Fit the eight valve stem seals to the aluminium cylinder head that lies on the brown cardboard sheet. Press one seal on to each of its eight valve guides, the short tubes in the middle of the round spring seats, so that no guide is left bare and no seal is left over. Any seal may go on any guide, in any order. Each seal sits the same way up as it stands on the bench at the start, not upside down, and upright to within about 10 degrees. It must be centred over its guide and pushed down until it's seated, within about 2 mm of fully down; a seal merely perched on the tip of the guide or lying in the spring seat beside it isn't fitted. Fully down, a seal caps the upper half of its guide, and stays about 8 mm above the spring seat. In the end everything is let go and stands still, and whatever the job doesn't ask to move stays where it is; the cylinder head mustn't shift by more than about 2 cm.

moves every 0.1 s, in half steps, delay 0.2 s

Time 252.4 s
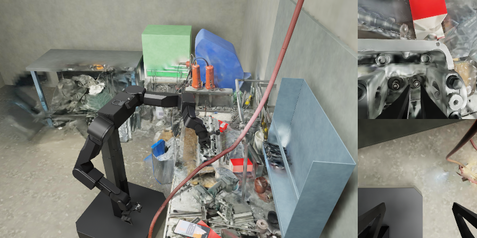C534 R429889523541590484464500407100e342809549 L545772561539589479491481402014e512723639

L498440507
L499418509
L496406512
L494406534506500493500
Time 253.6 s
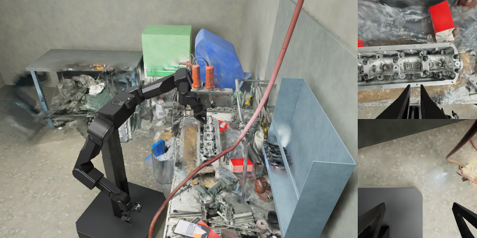C534 R428889523541590484464500407100e342809549 L539736584546589493488498401014e502686653

hold
L499504496
L498504494
L498504494
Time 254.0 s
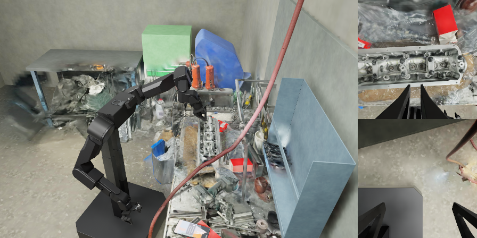C534 R428889523541590484464500407100e342809549 L539734587547588494488499401014e501684656

L499504496
L499504496
L499504498
L499504498
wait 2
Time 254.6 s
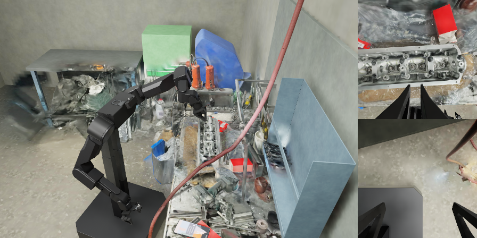C534 R428889523541590484464500407100e342809549 L539734586547588494488499401014e501684656

hold
hold
hold
hold
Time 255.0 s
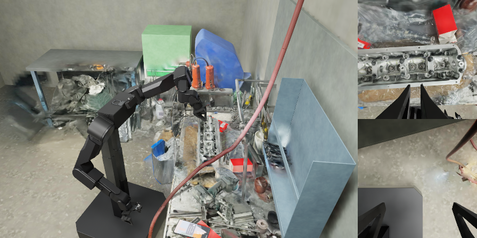C534 R428889523541590484464500407100e342809549 L539734586547588494488499401014e501684656

hold
hold
hold
hold
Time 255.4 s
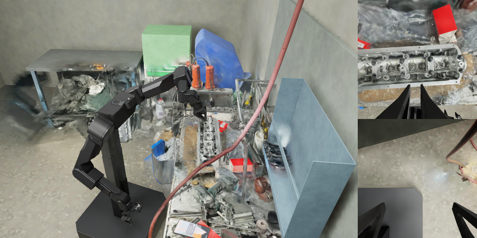C534 R428889523541590484464500407100e342809549 L539734586547588494488499401014e501684656

hold
hold
hold
hold
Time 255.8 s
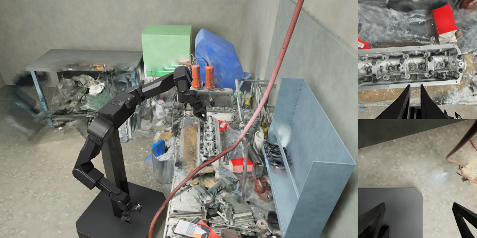C534 R428889523541590484464500407100e342809549 L539734586547588494488499401014e501684656

done
